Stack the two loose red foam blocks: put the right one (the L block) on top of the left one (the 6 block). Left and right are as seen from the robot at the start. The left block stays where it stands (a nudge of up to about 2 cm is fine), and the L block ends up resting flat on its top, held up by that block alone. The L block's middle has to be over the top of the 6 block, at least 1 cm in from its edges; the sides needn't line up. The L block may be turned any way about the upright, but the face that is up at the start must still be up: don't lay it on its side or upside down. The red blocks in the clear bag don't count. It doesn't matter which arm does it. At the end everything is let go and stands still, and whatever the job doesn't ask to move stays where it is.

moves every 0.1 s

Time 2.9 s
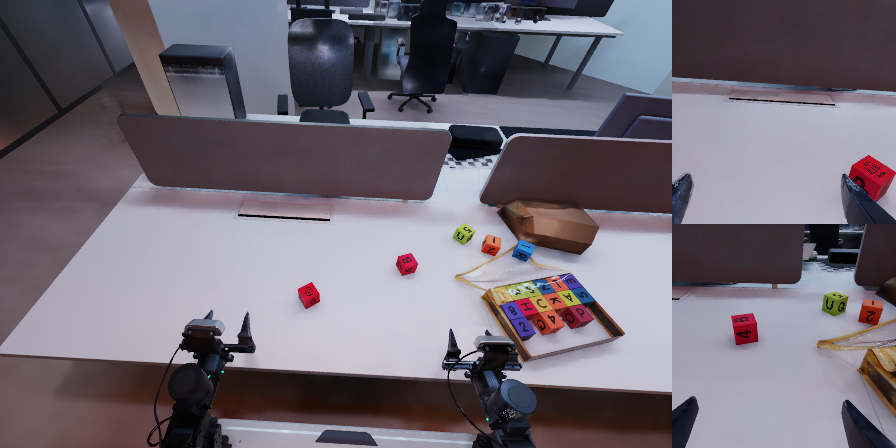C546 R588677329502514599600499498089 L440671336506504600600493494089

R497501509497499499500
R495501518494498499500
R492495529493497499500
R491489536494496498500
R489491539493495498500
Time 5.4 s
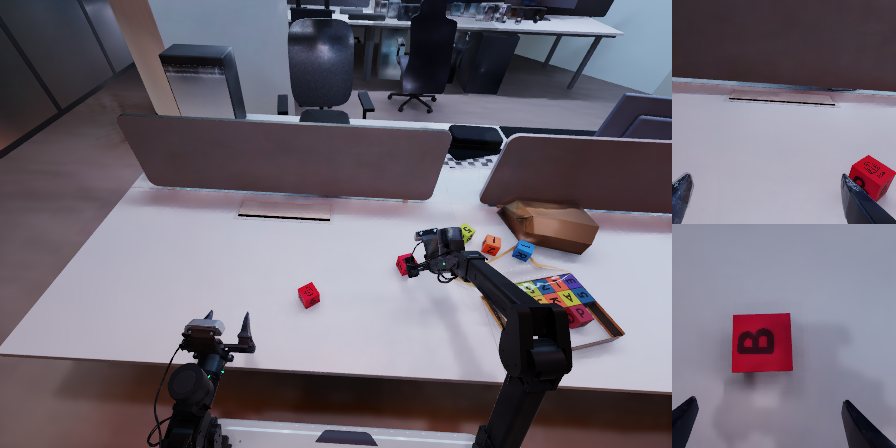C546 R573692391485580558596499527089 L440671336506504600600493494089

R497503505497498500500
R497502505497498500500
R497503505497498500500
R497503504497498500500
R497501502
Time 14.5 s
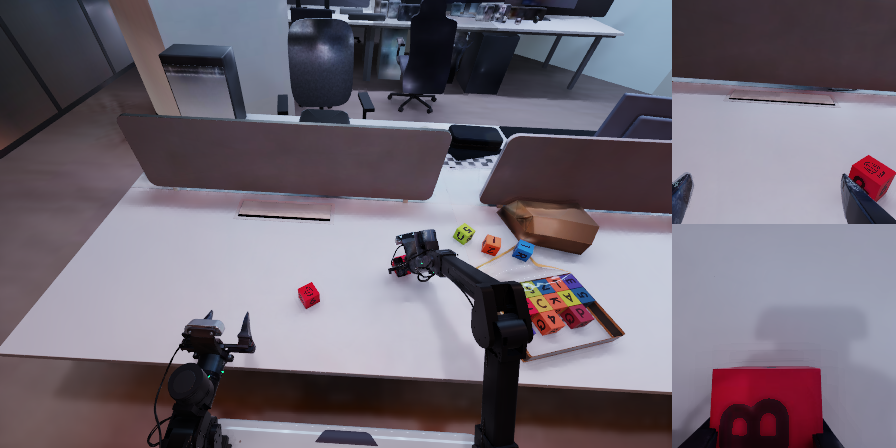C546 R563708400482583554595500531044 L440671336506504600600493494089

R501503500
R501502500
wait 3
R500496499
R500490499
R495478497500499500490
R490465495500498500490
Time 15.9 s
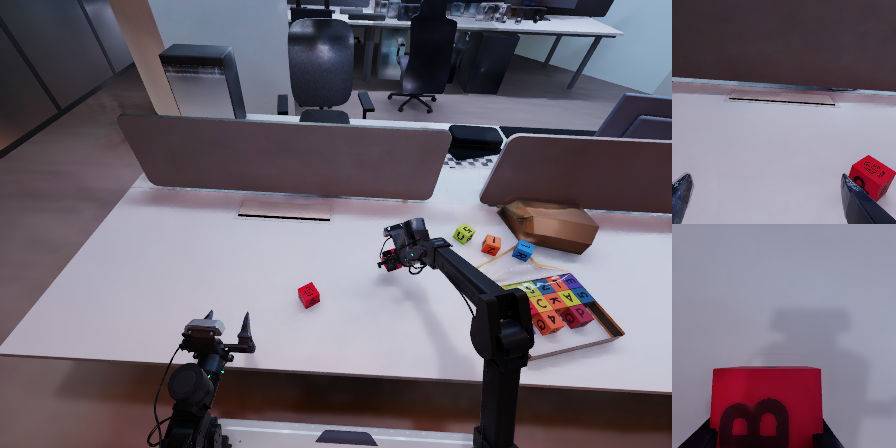C546 R550694395480584551593500537044 L440671336506504600600493494089

R466479486501498501490
R465481486501498501490
R465483486501498501490
R464485486501498501490
R464487486501498502490
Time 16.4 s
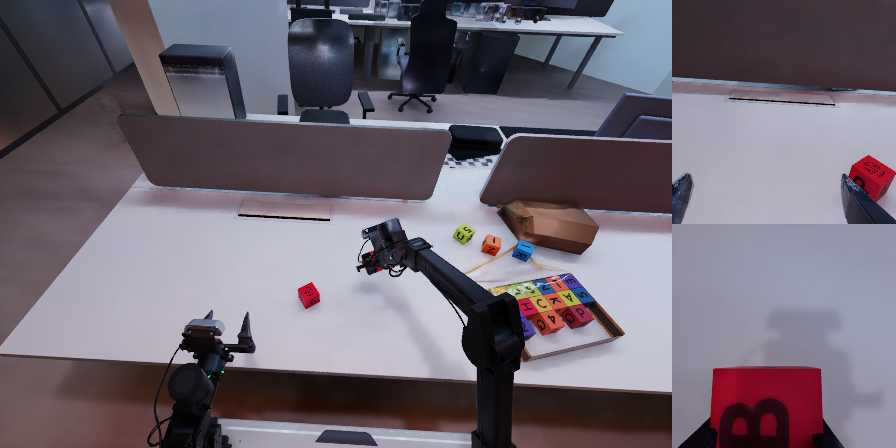C546 R533689389478584550591499542044 L440671336506504600600493494089

R464489486501498502490
R465491486501498501490
R464493486
R464496485500498501490
R464498485
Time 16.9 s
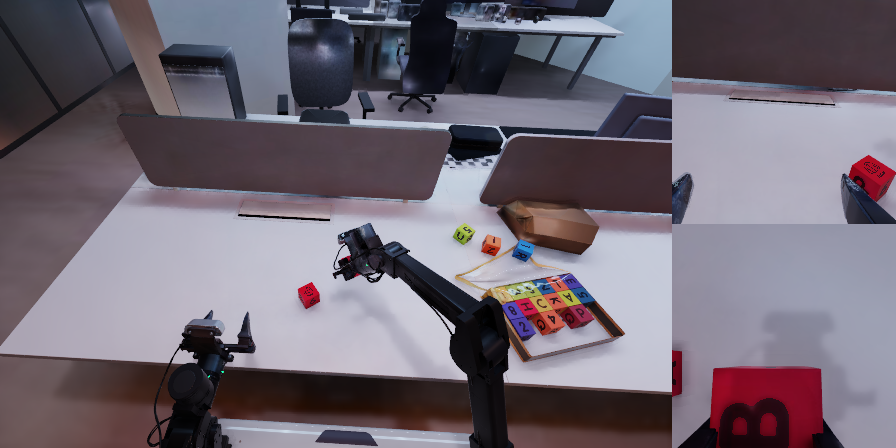C546 R515687383475583550589499546044 L440671336506504600600493494089

R465498486500498501490
R464498486501498501490
R464498486501498501490
R467498487
R472498489500499500490
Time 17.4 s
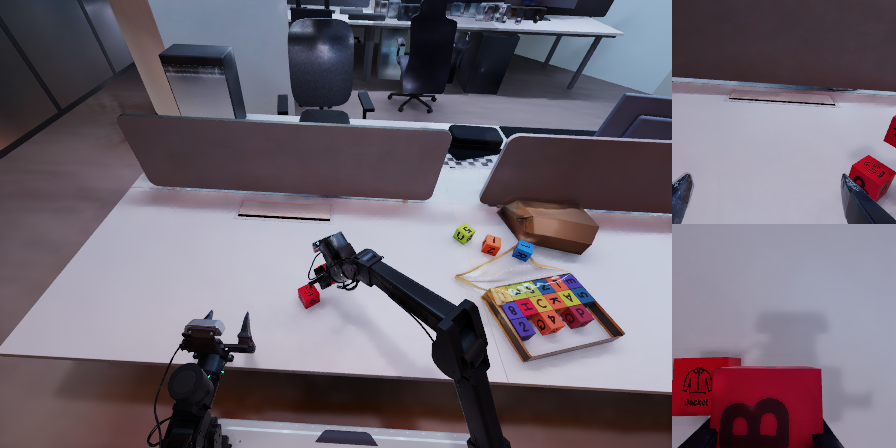C546 R499688377473583549587499550044 L440671336506504600600493494089

R478498491
R488497495
R491497496500500501490
R490497497
R488497496
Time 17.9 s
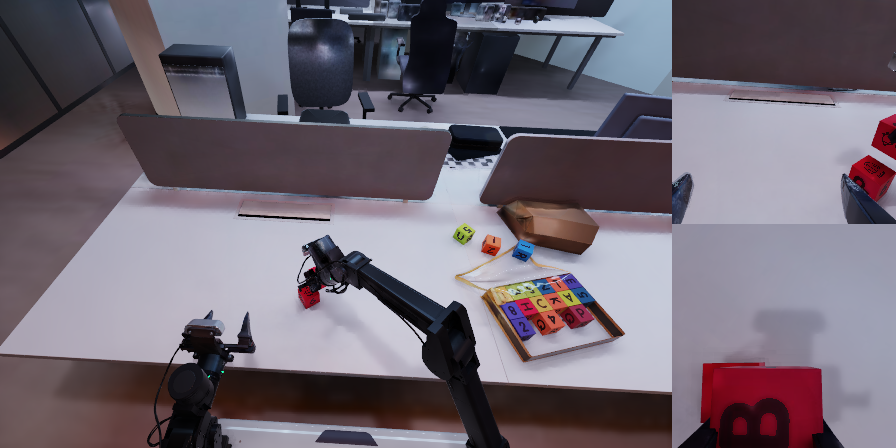C546 R492689374472583548586499551044 L440671336506504600600493494089

R489497495
R491496496501500501490
R493496498
R492496498
R491496498501500501490
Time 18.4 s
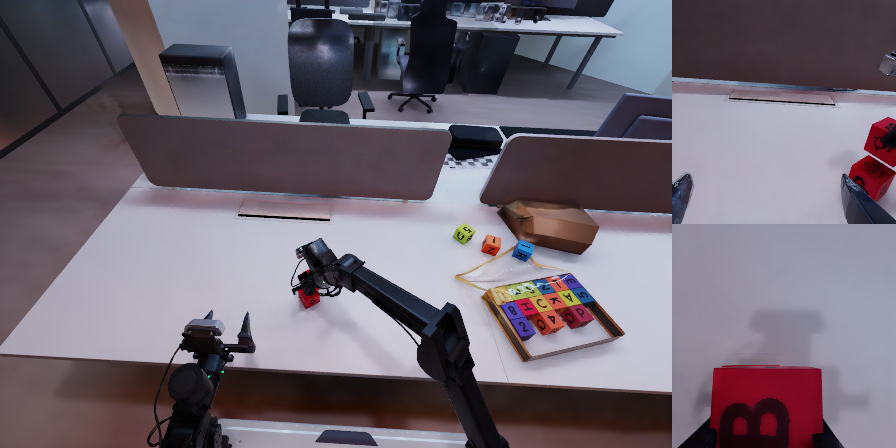C546 R489690373472583548586499552044 L440671336506504600600493494089

R494496498
R497496499
R499496500
R499495500
R499495500
R499496500
R499496500
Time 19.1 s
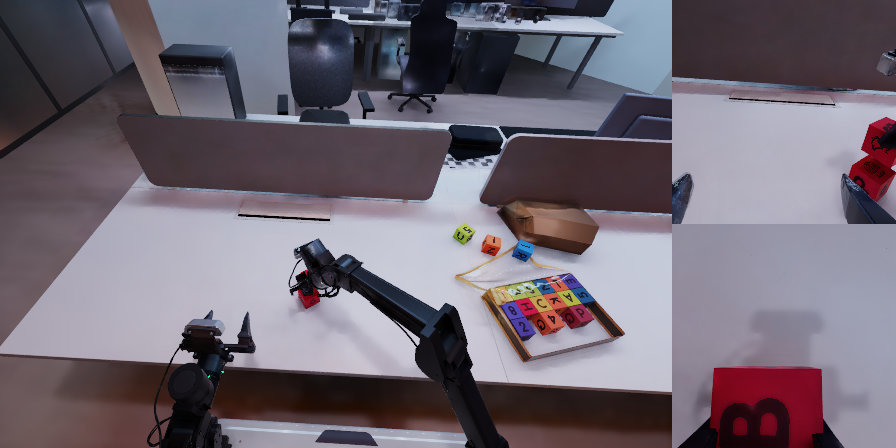C546 R488690372472583548586499552044 L440671336506504600600493494089

R499497500
R499497500
hold
hold
hold
R497504497
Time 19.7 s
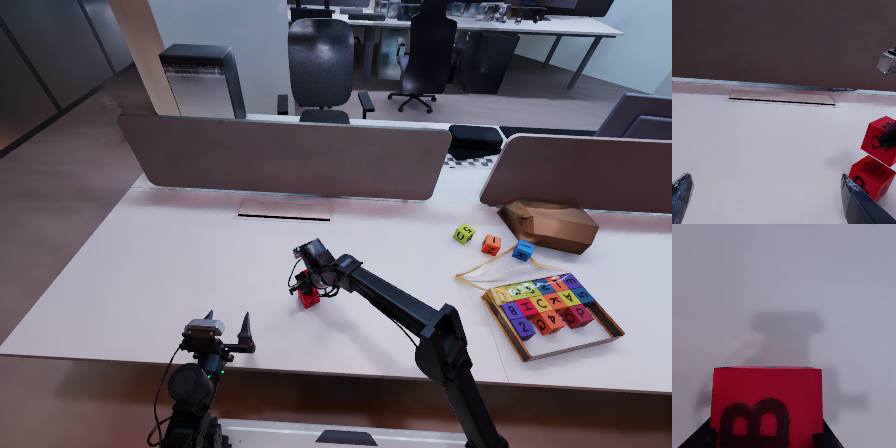C546 R487689372472583548586499551044 L440671336506504600600493494089

R494508495
R492511494
R492510496
R494510497
R497512499
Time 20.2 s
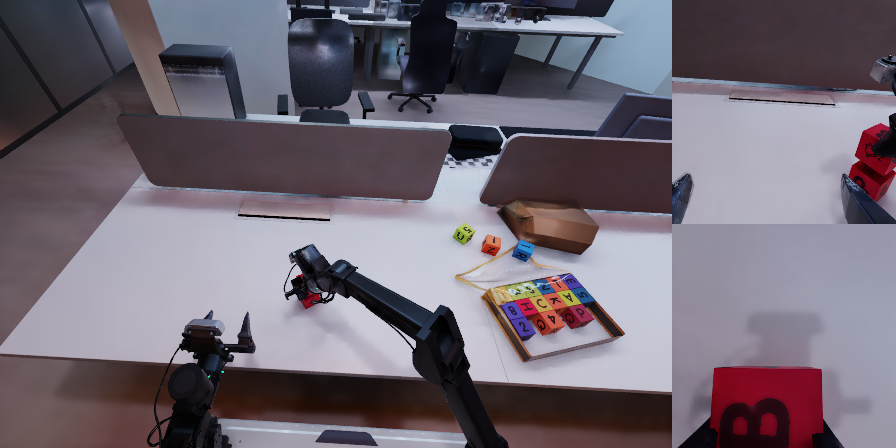C546 R484692370471582549586499552044 L440671336506504600600493494089

R499512500
R500512501
R500511501
R500508501
R500506501
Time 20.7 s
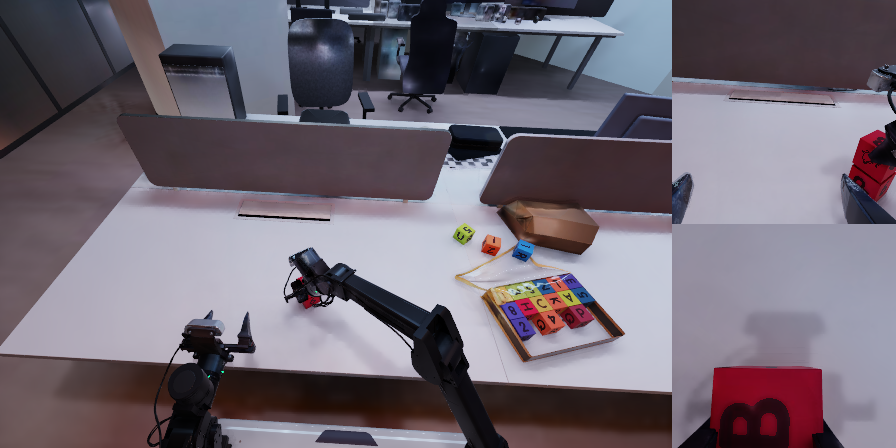C546 R484694370471583549586499552044 L440671336506504600600493494089

R500505501
R501505501
R501504501
R501504501
R500503501
R500503501
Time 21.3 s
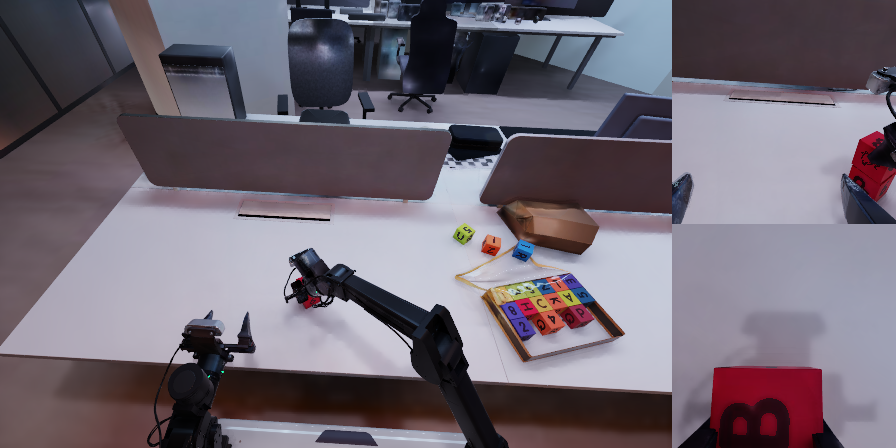C546 R484695370471583549586499552044 L440671336506504600600493494089

R501502500
hold
hold
hold
hold
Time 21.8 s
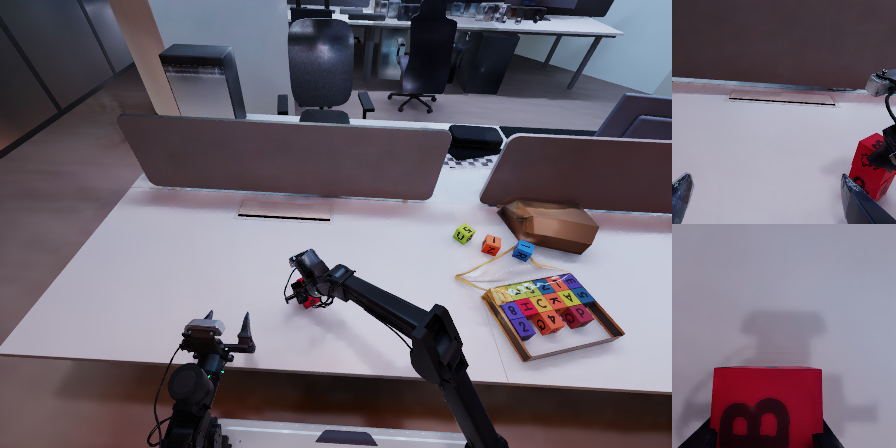C546 R484696370472583548586499551044 L440671336506504600600493494089

R500499500500500500525
R500498500500499500525
R500499500500500500521
R500499500500500500505
hold
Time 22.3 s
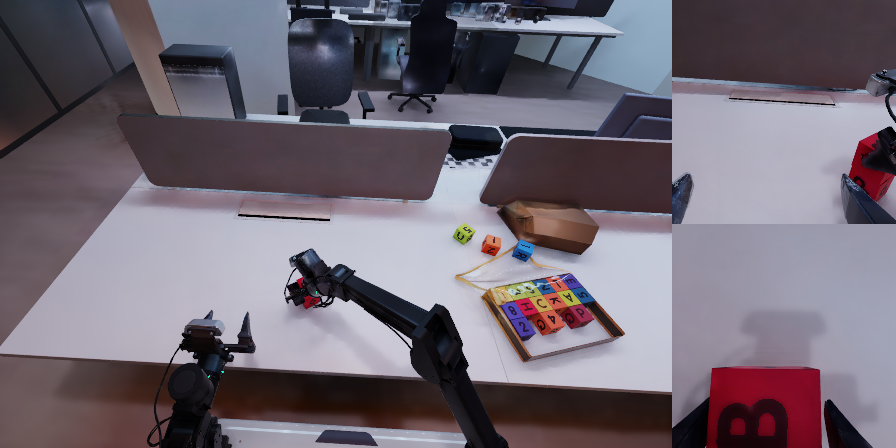C546 R484696370472583548586499551068 L440671336506504600600493494089

hold
hold
R503488494500500500520
R507477488500500500520
R509467484500500500512
R510465483
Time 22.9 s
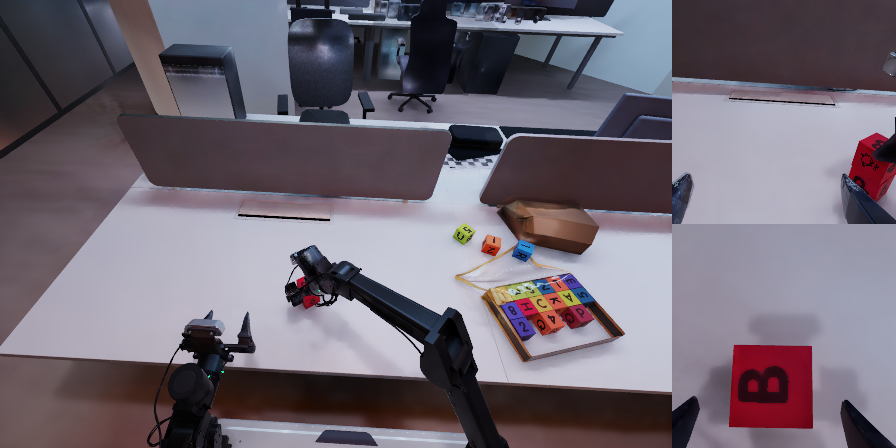C546 R486687366471582549586499552088 L440671336506504600600493494089

R511467484
R511467485
R506479490
R503492495
R501501499
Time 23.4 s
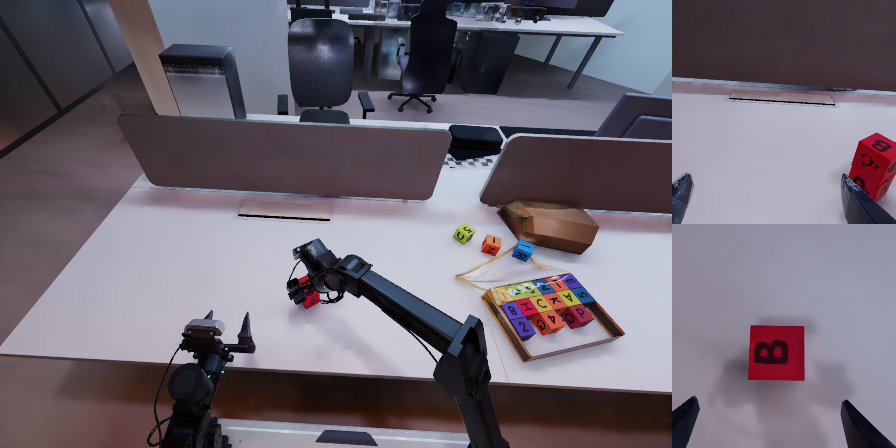C546 R489676362471582549586499552088 L440671336506504600600493494089

R501502499
R501502500
hold
hold
hold
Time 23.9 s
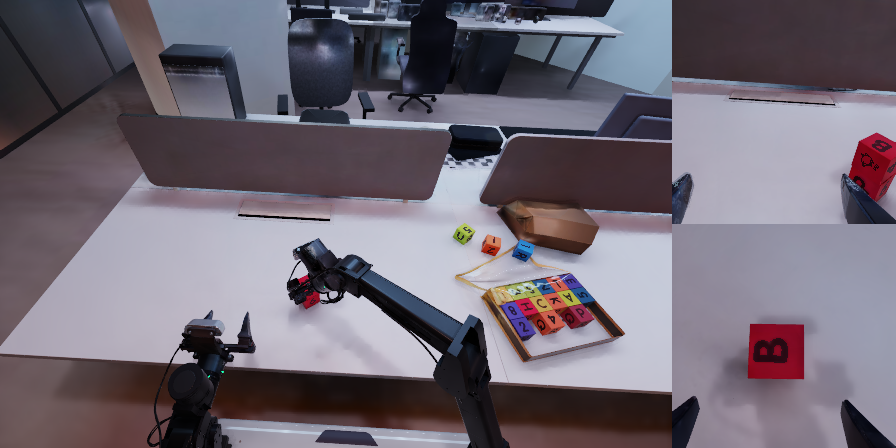C546 R489676362472583549586499552088 L440671336506504600600493494089

hold
hold
hold
hold
hold
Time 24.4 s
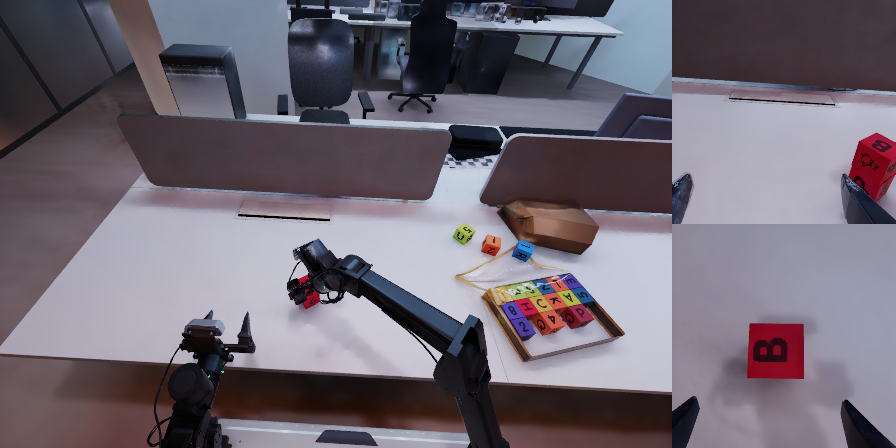C546 R489676362472583548586499551088 L440671336506504600600493494089

hold
hold
hold
hold
hold
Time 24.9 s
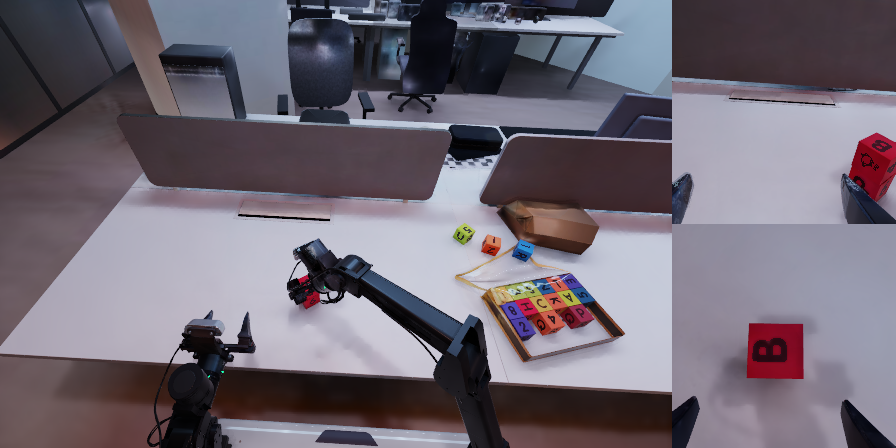C546 R489676362472583548586499551088 L440671336506504600600493494089

done
